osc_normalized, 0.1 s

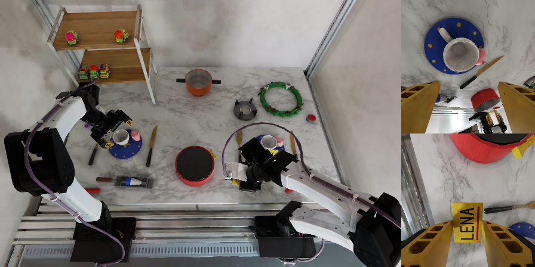R 157 -171 63, 17 22 -96, 98 -12 15, 43. L 328 290 101, 12 -30 -95, 70 -65 29, 88. Camera -109 -6 850, 50 -1 -86, -1 -100 1

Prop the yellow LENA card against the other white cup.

[0.051, 0.082, 0.092, 0.150, -0.101, -0.156, 0.21, -0.028, -0.131, 0.100, 0.006, -0.047, -0.016, -0.92]
